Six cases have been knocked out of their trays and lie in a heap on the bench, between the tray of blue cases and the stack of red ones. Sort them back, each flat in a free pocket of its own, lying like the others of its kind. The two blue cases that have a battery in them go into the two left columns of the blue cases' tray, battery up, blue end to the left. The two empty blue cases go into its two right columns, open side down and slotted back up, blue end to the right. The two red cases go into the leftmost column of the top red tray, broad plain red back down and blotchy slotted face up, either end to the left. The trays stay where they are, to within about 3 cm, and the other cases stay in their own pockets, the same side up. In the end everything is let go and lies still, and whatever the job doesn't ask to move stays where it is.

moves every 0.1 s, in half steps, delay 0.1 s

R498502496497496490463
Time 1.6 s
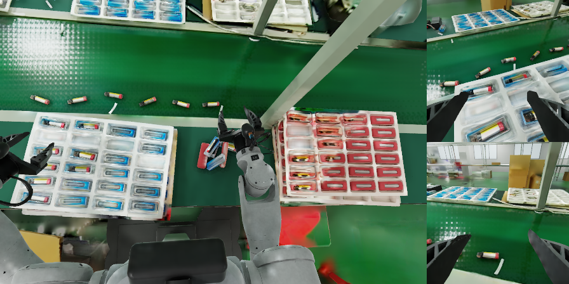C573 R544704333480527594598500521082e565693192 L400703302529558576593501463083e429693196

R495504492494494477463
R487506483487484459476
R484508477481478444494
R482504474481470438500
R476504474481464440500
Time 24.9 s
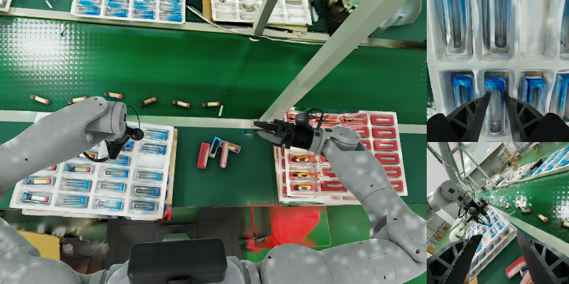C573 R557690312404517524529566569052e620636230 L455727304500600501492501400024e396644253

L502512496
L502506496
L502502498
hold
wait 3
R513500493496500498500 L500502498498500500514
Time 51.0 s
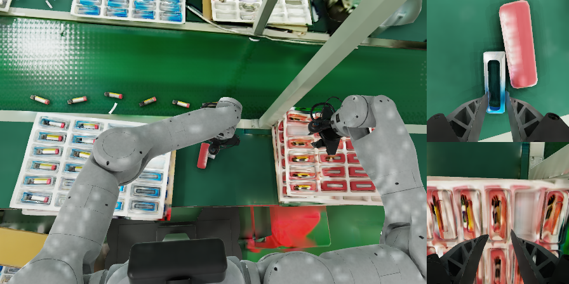C573 R610703307498600502500498600036e621629228 L536742311505600498407505536024e466651277

L486420503502506498490
L456414494504524500490
L433420484504540500490
L406428478506550501490
L392434469506558501490
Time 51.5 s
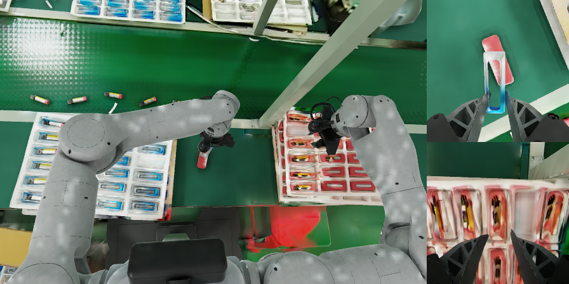C573 R610703307498600502500498600036e621629228 L526724306504600497417505556024e452640281

L383448464506564501490e394382495
L381458462506566501490e421320485
L357468462507574507490e428316468
L337476454507584509490e414354451
L340494448505586508490e414396447
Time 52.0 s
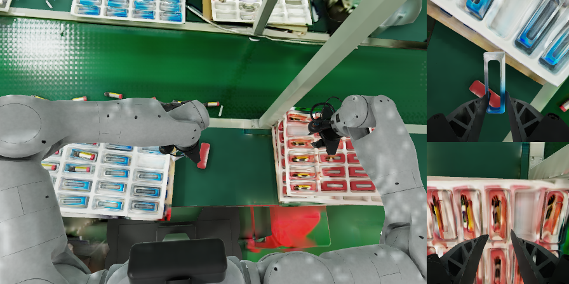C573 R610703307498600502500498600036e621629228 L504716298505600500456502590024e432618279

L352512445503588508490e430414448
L389522455499572508490e469432465
L424524470499556508490e500448482
L464510493501522506490
L494498503
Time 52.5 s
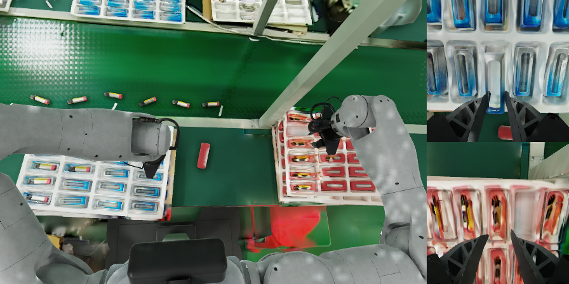C573 R610703307498600502500498600036e621629228 L482720289502600500507500600024e423602273

hold
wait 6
L500506500
L498512500502498502490
L498522500
L498530496502500502490e533498513
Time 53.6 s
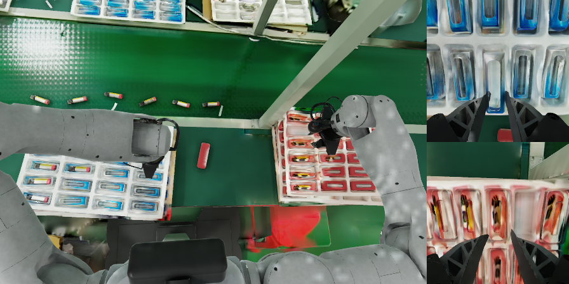C573 R610703307498600502500498600036e621629228 L481721290500600502507498600024e425602273

L500532496e539494513
L496528502
L498522504
L500518498
L502510498e514498503
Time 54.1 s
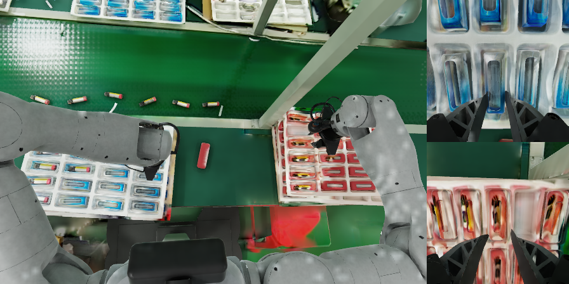C573 R610703307498600502500498600036e621629228 L481728290499600503507497600024e430603275

L500504500e514494503
L498500504
hold
hold
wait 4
L500500500500500500514
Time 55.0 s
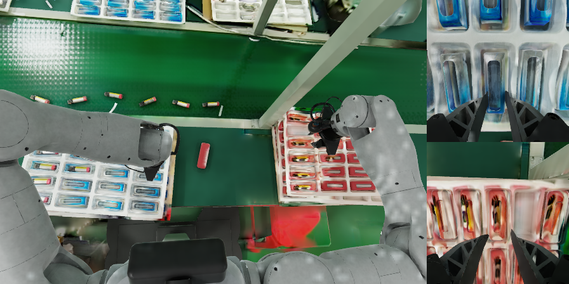C573 R610703307498600502500498600036e621629228 L481728289499600503507498600024e431602276

L500500500498500500508
hold
hold
hold
hold
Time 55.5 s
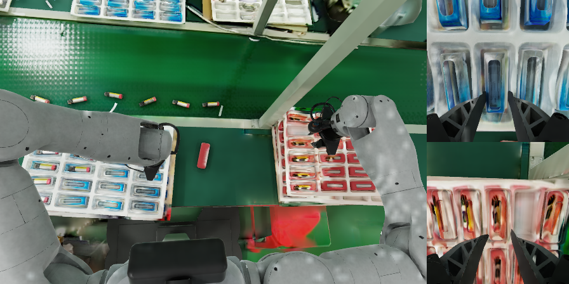C573 R610703307498600502500498600036e621629228 L481728289499600502507498600032e431602276

hold
L500484500
L502470500
L521458510502482500520
L541452515502466500520
L572470528500446498511e545498512
L591490534500428498500e576506522
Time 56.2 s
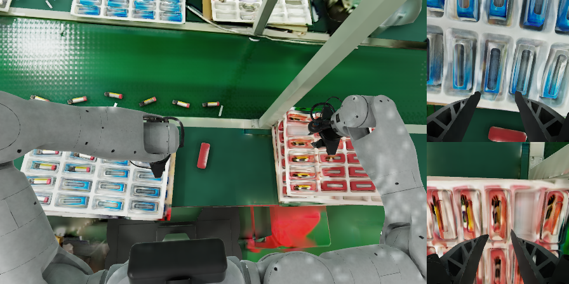C573 R610703307498600502500498600036e621629228 L486720291499600501488498599051e433600275

L601506537500422500500
L608514533498416500500
L612524533500414500500e613534516
L614532534500412500500e611546511
L600540528498418502500e594562508
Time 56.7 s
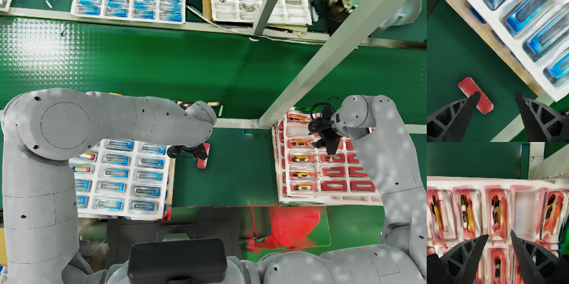C573 R610703307498600502500498600036e621629228 L511722301499600501425498566051e454604279

L585544521498426502500
L551538508498446500500
L526530498498466500500
L508516499500482500500e494530505
L504506496e490520505
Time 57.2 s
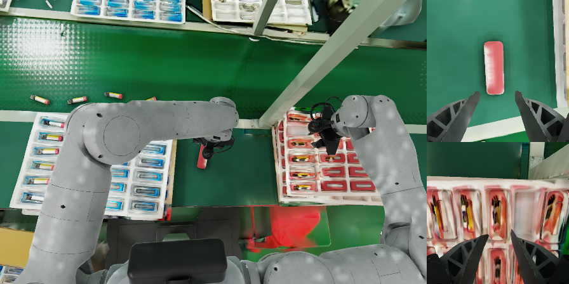C573 R610703307498600502500498600036e621629228 L525730306497600500402497520051e469616280

L502502494
hold
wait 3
L500512500
L500524500498502500500
L498542500
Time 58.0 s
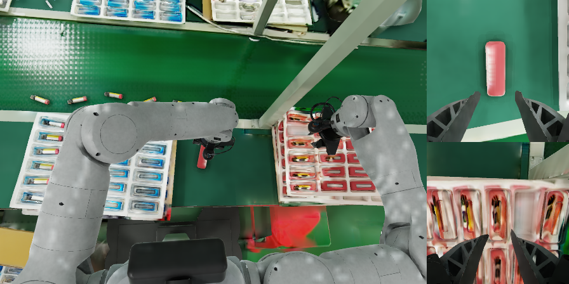C573 R610703307498600502500498600036e621629228 L525731306498600500402498519051e467620281

L498552498498500502500
L499548494e500554502
L501540494e494550501
L503528492
L500516496
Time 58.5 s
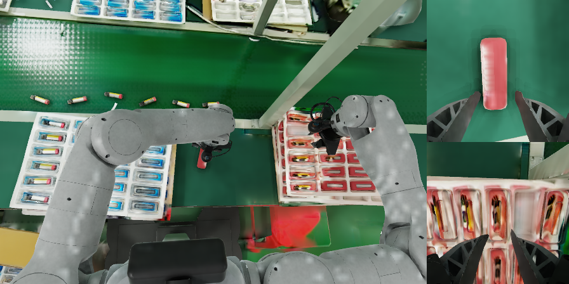C573 R610703307498600502500498600036e621629228 L525742305497600499402497519051e468629281

L500506500500500500470
L500504500500500500470
L500502500500500500482
L500502500500500500490
L500502500500500500490
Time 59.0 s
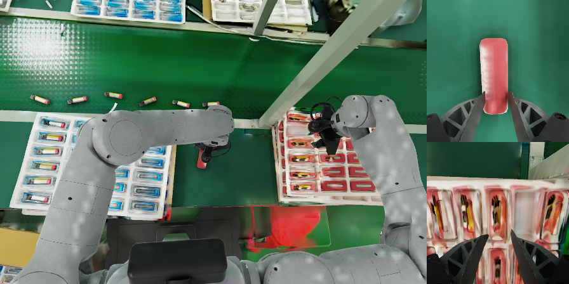C573 R610703307498600502500498600036e621629227 L525743305497600498402498519032e468630281

L500502500500500500490
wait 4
R488496501501502512517 L500486500
R476494502504502522517 L500470500
R459486505511502541509 L504438504499498494490
R442480503515502557500 L507414511497494490490
R438476501517500564500 L515408517488484471490e421474509
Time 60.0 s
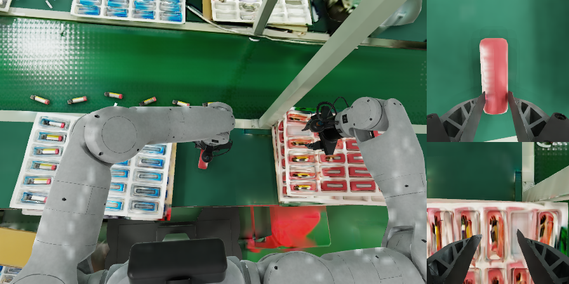C573 R601700308474596507501492600052e622629225 L525736304500600496402500518032e464627282

R432476496515496565500 L524412520478476452490e395498507
R431480488517492566500 L524420524467466441490
R429480482519490564500 L528426522461464439490
R428480478525492560500 L528428524455464440490
R424478478531494559500 L526430522453468442490
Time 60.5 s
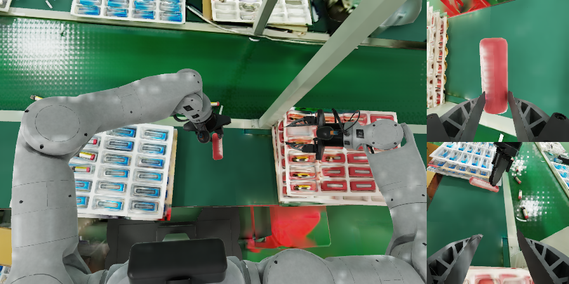C573 R581692307422560519503474596052e622629220 L534714308547585476412546488032e444627282

R418480477537500555500 L528430524449472441490e469578487
R415482483542506552500 L530430523445474443490e491590485
R417480487535514539500 L530434523444478445490
R451494492515510517500 L517466509468490469490
R483498491501500506500 L506498502493498493490
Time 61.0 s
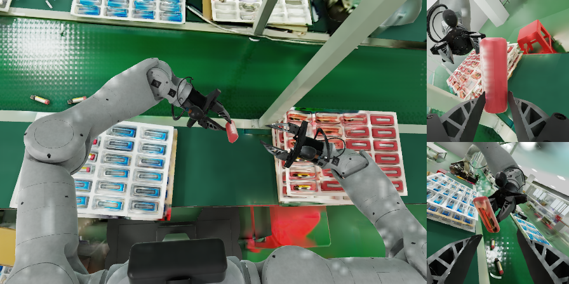C573 R561685305408514536524448582052e622629218 L541696313585537462447565445032e439644280

L504496498
L502496502
L502496500e498508498
L502496500
hold
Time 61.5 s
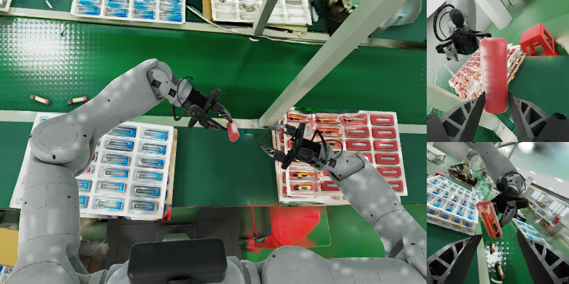C573 R560685304407512536525448582052e622629218 L542696313585535462448565444032e440646280

hold
hold
hold
R493486493498502502500 L502486494487496493490
R487472487494504501500 L507472485473492484490
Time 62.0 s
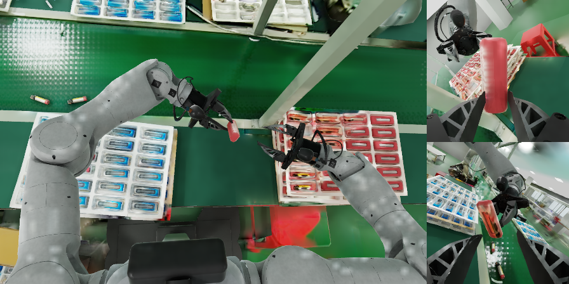C573 R559684304408512536525449582052e622628215 L542694313587531461451564441032e440649278

R476448474490506503500 L510454471452492470490
R467428467488508505500 L515438459437492461490e493580467
R470438471490506505500 L513454467447496467490e499578466
R478454478494504503500 L510464475460498473490
R489478489 L507482489479500488490
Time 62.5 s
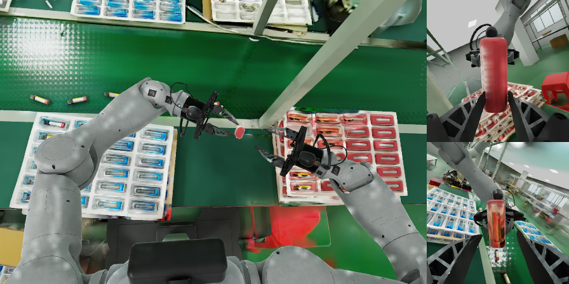C573 R554673298409513540532458585052e622623205 L545682306592493461468546417032e438659274

R494490496 L503496492494502498490
hold
hold
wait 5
R487502507502496502500
R473504514502494504500
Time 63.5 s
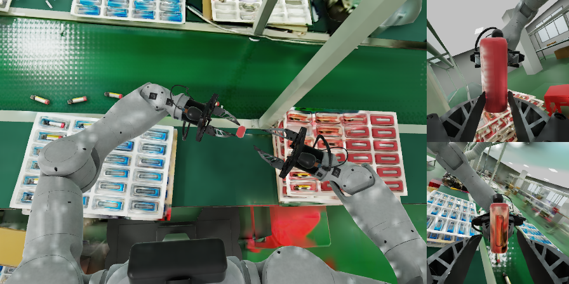C573 R553671297409513540532458585052e621622203 L545680305591488461469542414032e439661273

R456506520502494504500
R448508522502496504500
R457506514
R471504506
R488504503500498500469
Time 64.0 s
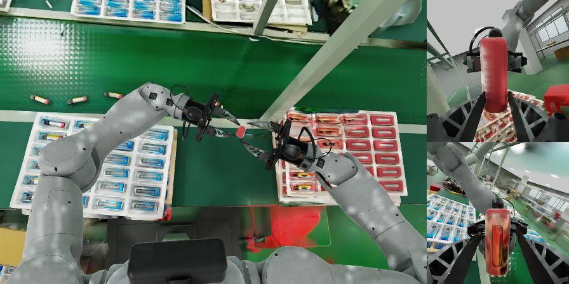C573 R543671302408509538530457585052e622626211 L545680305591488461469542414032e439661273

R494502499500498500469
R498502500500500500482
R500502500500500500490
R500502500498500500490
R500502500498500500490
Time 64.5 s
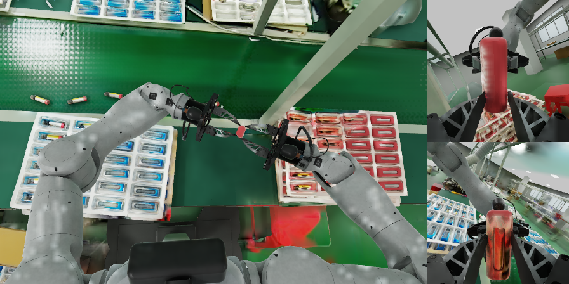C573 R542672302408509537530457585032e622626212 L545680305591488461469542414032e439661273

hold
hold
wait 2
L500500500500500500516
L500500500500500500516
L500500500500500500511
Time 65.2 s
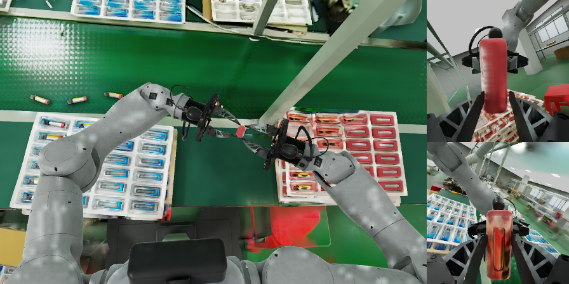C573 R542672302408510537530458586032e622626212 L545680305591488461469542415041e439661273

hold
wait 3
L489502507
L477504510
R516500497500500498490 L456506522
R531504493499500494490 L439508529
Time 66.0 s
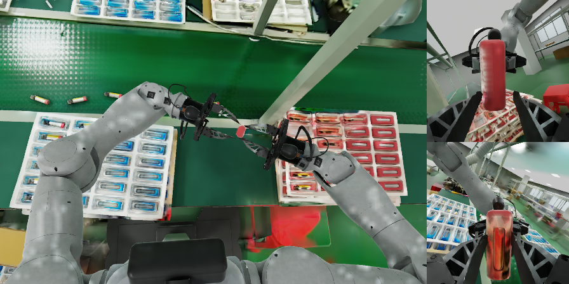C573 R542672302407510536529458586032e622626211 L542681306591488460468542415046e439661273

R570522500490504475490 L447508528
R600536506481504460490 L462506521e493512491
R623542520478506446490 L481504510e497512492
R626552529475506436490 L493502507
R627552539474506432490 L500502500
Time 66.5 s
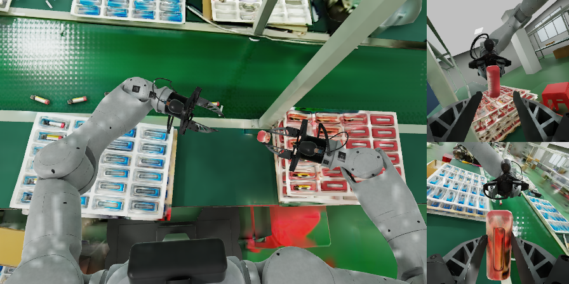C573 R564682302418546533517465592032e622624208 L533682310591488461469542415046e437662272

R623550544474504432490
R618548550476504430490
R616548556478504430490
R589546558479502434490
R572550556481502438490
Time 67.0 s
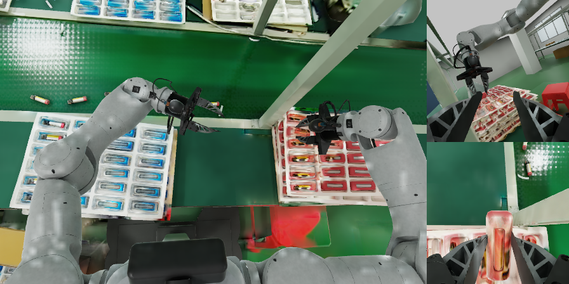C573 R596698312467593516503484599032e622628222 L533682310591488461469542415046e437663272

R535538539486502457490
R512528519490502473490
R503514506495500488490
R500504502
hold
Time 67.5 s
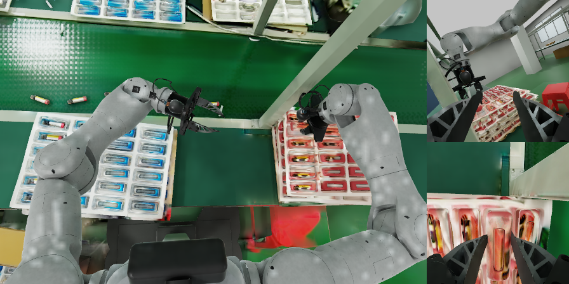C573 R603706319496600507500493600032e619633237 L533682310591488461469542415046e437663272

hold
hold
R502508500502502498490
R502514500504502498490
R500524498
R502530498502500500490
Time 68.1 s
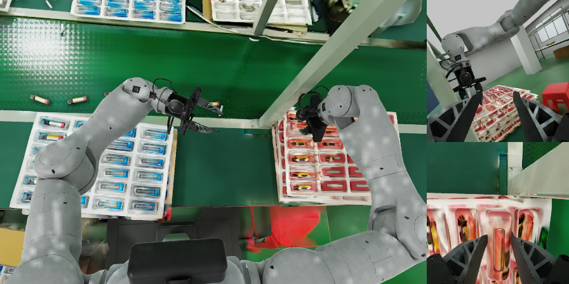C573 R603708320496600509501491600032e619633236 L533682310591488461469542415046e437663272

R500534498
R500534496
R500526498
R500518498
R500510500
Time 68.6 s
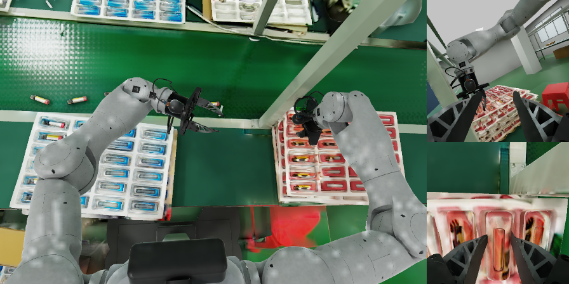C573 R603714319497599510501490600032e619634236 L533682310591488461469542415046e437663272

R498504498
hold
hold
hold
hold
R500502500500500500514
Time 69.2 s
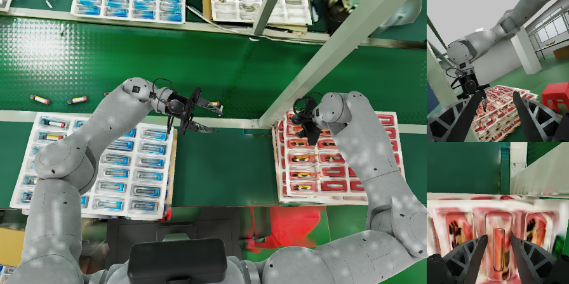C573 R603715319496599509501491600032e619634236 L533682310591488461469542415047e437663272

R500500500500500500506
hold
hold
hold
R500488500
R500476500
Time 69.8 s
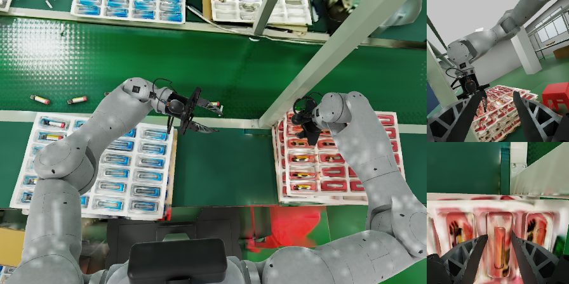C573 R603715319496599509501491600036e619634236 L533682310591488461469542415047e437663272

R502448498500500500534
R502426496502500500533
R501408490504500500520
R500404480
R499424486
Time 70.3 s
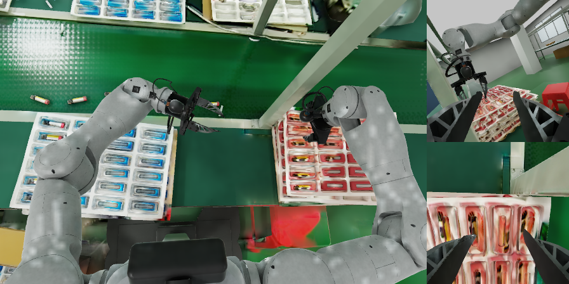C573 R603700316496600509501491600069e620631233 L533682310591488461469542415047e437663272

R501446492
R500472496
R500488500
hold
hold
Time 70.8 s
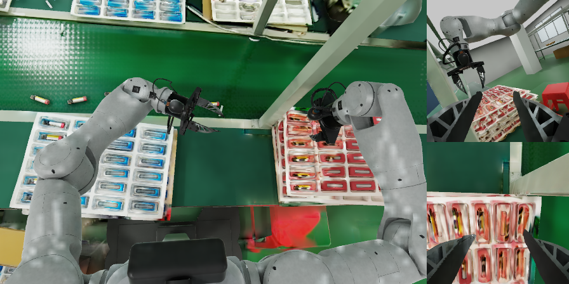C573 R603691314496599510500490600070e621629230 L533682310591488461469542415047e437663272

hold
hold
hold
hold
hold
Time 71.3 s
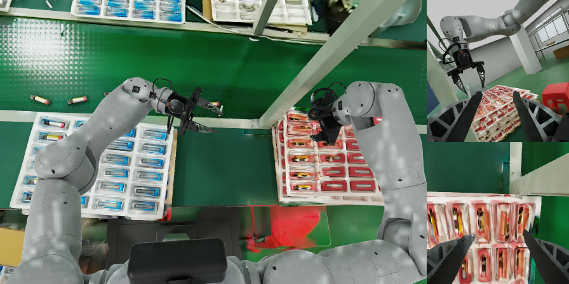C573 R603691314496599510500490600070e621629230 L533682310591488461469542415047e437663272

hold
hold
hold
hold
hold
